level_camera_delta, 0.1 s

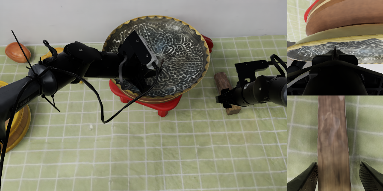R 263 684 403, -7 91 42, 99 1 16, 52. L 27 529 398, 75 56 33, -42 2 91, 5. Camera 709, -1 86 52, 100 1 0

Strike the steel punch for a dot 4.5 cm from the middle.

R497507498497499499460 L498509501501499501495
